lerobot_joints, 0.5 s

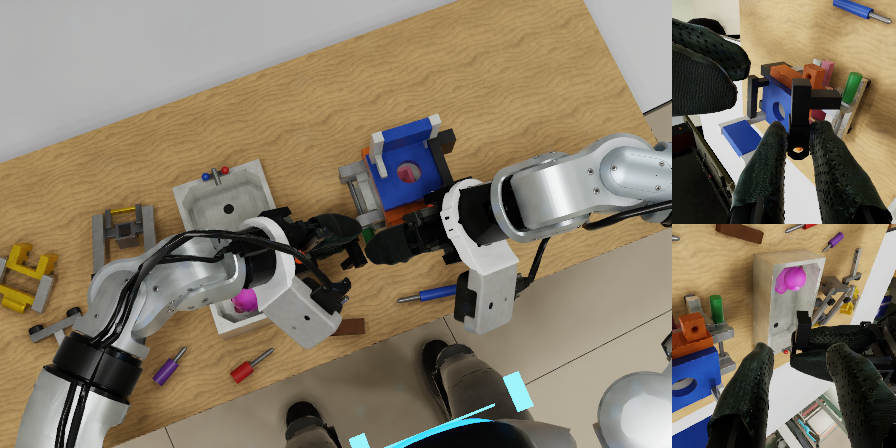R joints -85 -81 65 -28 5 -27 48, 227 -35 227, 20 60 -77, -6 80 60, 32. L joints -94 66 -83 -2 -8 -40 -39, 261 -1 200, 6 -78 -62, -5 62 -78, 12. Camera 85 78 951, 24 -10 -97, -38 -92 0
{"right_j1.pos": -84.7, "right_j2.pos": -81.1, "right_j3.pos": 64.9, "right_j4.pos": -27.9, "right_j5.pos": 5.0, "right_j6.pos": -27.4, "right_j7.pos": 48.3, "right_grip.pos": 43, "left_j1.pos": -94.4, "left_j2.pos": 65.7, "left_j3.pos": -82.9, "left_j4.pos": -2.1, "left_j5.pos": -8.3, "left_j6.pos": -40.1, "left_j7.pos": -39.2, "left_grip.pos": 16}

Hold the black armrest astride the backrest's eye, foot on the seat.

{"right_j1.pos": -84.5, "right_j2.pos": -77.7, "right_j3.pos": 65.7, "right_j4.pos": -30.2, "right_j5.pos": 4.2, "right_j6.pos": -20.3, "right_j7.pos": 48.0, "right_grip.pos": 43, "left_j1.pos": -95.3, "left_j2.pos": 65.8, "left_j3.pos": -81.8, "left_j4.pos": -2.4, "left_j5.pos": -9.3, "left_j6.pos": -40.1, "left_j7.pos": -38.5, "left_grip.pos": 0}
